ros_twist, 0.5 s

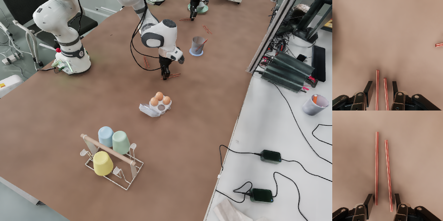R 498 -340 12, 0 0 -100, 66 -75 0, 42. L 395 393 12, 0 0 -100, 60 -80 0, 36. Camera 848 -1139 871, -21 54 -82, 89 44 6

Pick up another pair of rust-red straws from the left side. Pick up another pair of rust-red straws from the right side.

right_twist: {linear: {x: 0.001, y: 0.003, z: 0.010}, angular: {x: 0.00, y: 0.00, z: 0.00}}
right_gripper: {position: 0.008}
left_twist: {linear: {x: -0.001, y: 0.000, z: 0.004}, angular: {x: 0.00, y: 0.00, z: 0.00}}
left_gripper: {position: 0.007}
